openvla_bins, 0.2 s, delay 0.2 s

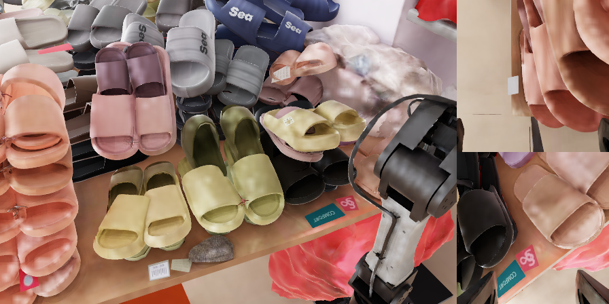R 407 19 832, -30 11 95, 85 49 21, 57. L -467 72 575, -15 41 90, 93 -26 27, 98. Camera 729, 0 -76 -65

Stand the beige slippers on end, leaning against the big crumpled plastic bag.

135 136 137 129 124 130 147 128 128 128 128 128 128 255
